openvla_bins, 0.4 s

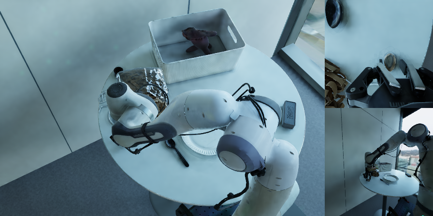R -138 132 1345, 2 56 83, -77 54 -35, 48. Camera 1206, 0 -56 -83

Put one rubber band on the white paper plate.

128 130 130 128 129 128 139
